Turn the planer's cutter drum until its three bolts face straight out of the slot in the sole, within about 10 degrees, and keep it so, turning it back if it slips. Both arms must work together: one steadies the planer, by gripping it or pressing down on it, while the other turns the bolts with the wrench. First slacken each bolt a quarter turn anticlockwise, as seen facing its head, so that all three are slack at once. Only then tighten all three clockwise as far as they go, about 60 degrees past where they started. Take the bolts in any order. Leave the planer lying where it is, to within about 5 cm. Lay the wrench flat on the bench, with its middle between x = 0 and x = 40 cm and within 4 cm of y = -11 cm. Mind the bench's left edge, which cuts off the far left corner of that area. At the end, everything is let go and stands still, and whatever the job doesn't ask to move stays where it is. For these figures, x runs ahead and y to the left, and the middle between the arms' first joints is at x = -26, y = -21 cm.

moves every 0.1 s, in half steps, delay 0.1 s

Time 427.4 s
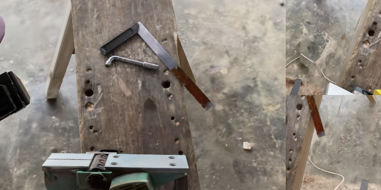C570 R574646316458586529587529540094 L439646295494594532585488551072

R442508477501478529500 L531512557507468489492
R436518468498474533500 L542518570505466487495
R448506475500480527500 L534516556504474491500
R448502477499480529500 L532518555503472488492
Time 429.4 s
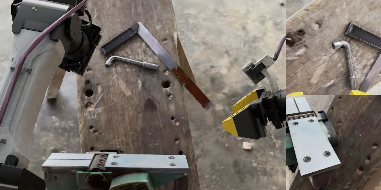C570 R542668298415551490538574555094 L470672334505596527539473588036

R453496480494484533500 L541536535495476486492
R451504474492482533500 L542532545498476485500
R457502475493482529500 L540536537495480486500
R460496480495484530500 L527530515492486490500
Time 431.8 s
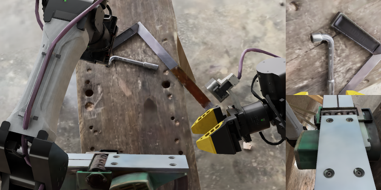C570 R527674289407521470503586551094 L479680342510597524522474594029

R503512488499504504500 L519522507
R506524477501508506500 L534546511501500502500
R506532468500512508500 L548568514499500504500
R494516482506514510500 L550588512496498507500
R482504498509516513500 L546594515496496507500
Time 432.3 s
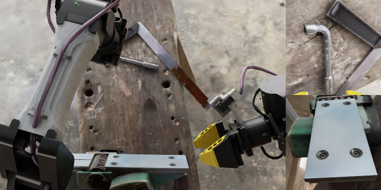C570 R529680282407519470503588547094 L485685342511596524524474593029

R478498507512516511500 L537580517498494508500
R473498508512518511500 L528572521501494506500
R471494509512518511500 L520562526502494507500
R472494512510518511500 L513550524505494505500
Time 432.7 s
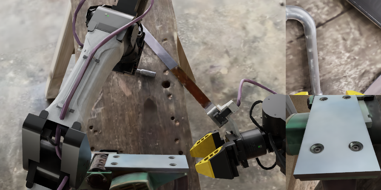C570 R527683279405516472502588547094 L493699343508598520525478594029

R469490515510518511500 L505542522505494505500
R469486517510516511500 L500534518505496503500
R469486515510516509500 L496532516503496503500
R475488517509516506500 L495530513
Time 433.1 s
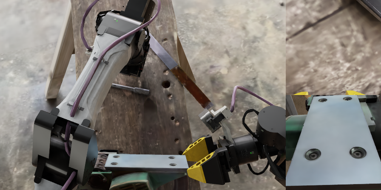C570 R523684277404515475501588548094 L495706346507597522524477594029

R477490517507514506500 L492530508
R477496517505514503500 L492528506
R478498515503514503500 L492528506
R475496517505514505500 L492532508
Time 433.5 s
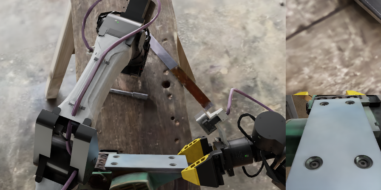C570 R520684276404514477501587549094 L495707346508597522524476594029

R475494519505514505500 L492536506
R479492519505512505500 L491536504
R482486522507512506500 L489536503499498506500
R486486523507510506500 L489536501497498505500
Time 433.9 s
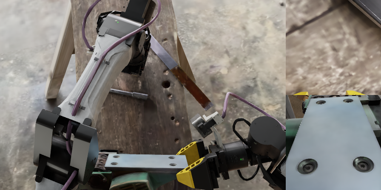C570 R518685275404514477501588548094 L496707347508597524524475594029

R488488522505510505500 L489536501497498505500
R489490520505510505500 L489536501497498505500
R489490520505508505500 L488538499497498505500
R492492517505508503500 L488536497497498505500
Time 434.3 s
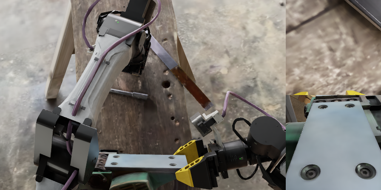C570 R518684276403513479501587549094 L496707348508597524524474594029

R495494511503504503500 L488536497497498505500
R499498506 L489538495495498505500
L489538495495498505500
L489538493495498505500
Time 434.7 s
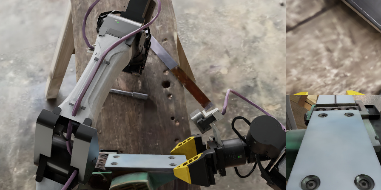C570 R517683278402512482501586551094 L496707348508596525524474594029

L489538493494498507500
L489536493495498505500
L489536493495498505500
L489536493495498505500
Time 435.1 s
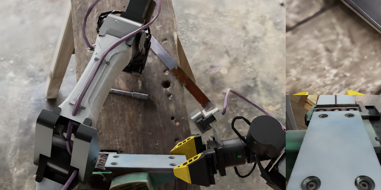C570 R517683278402512482501586551094 L496707348508596525524473593029

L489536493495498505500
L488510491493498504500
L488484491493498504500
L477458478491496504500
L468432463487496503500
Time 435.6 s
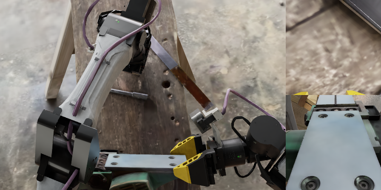C570 R517683278402512482501586551094 L496707348508597525524474594029

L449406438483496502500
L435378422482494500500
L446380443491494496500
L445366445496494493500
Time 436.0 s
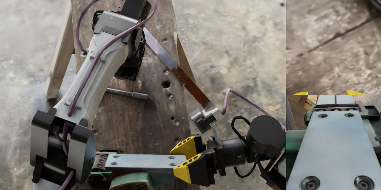C570 R517683278402512482501586551094 L490703340504599514523486596028

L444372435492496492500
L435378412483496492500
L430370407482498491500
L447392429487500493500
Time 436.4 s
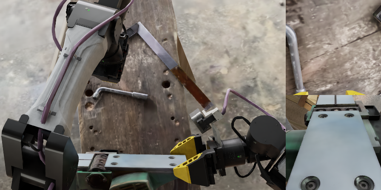C570 R517683278402512482501586551094 L482689333506599509518490598028

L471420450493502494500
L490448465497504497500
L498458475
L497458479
